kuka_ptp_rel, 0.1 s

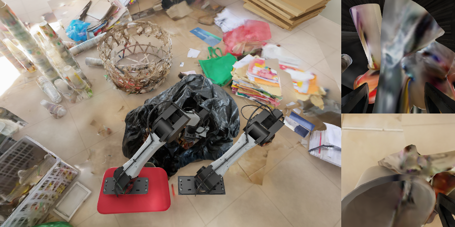R joints -51 158 105 -9 -4 5, 368 -611 93, 35 -32 -88, -81 -58 -11, 97. L joints -47 152 98 -34 -7 53, 328 -150 87, 12 6 -99, -98 17 -11, 69. Camera -110 -32 1089, 51 0 -86, -1 -100 0

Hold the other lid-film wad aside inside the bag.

R: GRIP(98.0)
L: PTP_REL {A1 -0.02, A2 0.10, A3 0.20, A4 -0.13, A5 -0.08, A6 -0.03}
L: GRIP(61.3)
